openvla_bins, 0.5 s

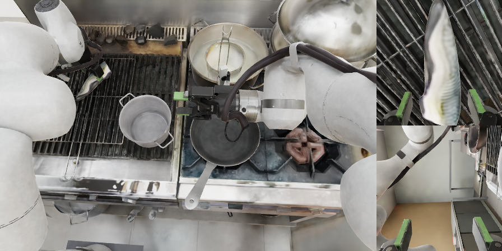R -33 -61 742, -100 -4 6, 3 43 90, 73. L -376 -202 1041, 3 38 92, -84 -49 23, 69. Camera 928, -3 -43 -90

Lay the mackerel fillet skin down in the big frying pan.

128 128 128 128 128 128 216 128 132 138 128 128 128 208
